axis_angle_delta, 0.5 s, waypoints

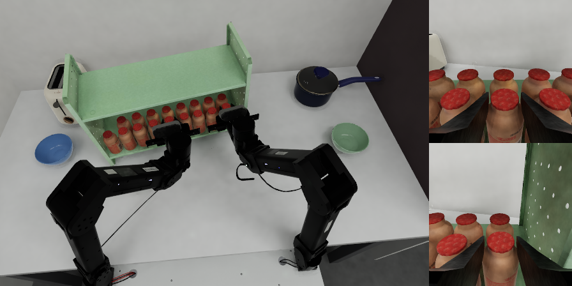R 469 -111 151, 97 20 -14, 20 -98 0, 37. L 430 83 154, 97 20 -13, 20 -98 -1, 35. Camera -118 -33 843, 54 -3 -84, -9 -100 -2

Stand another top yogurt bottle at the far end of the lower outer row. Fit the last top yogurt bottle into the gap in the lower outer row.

right position: -0.1 0.0 0.0; rotation: -0.47 0.88 0.03 0.1; gripper: 5.2
left position: -0.1 0.0 0.0; rotation: 0.45 0.63 -0.63 0.1; gripper: 5.0
